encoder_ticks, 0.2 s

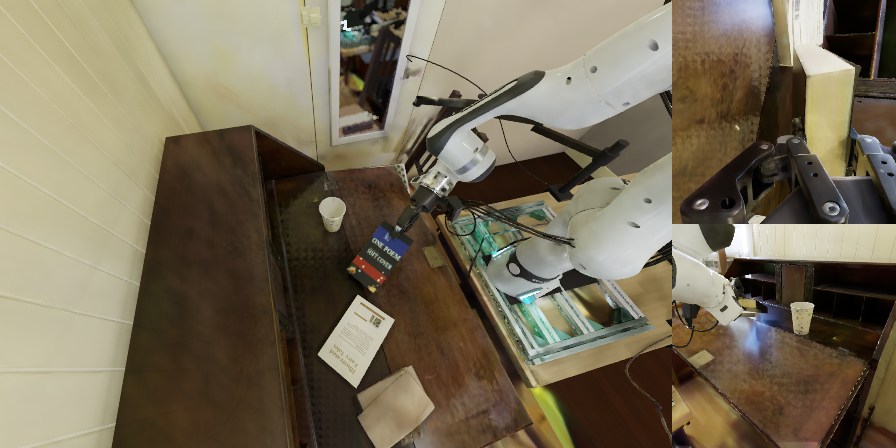R joints -45 -2 -8 -157 83 115 -59, 381 -165 125, 76 48 -44, 39 19 90, 30. Camera 637 126 746, -13 -51 -85, -97 23 1
1539,2020,1954,259,2991,3351,1374,30

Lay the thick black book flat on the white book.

1573,2038,1986,262,3050,3335,1339,14
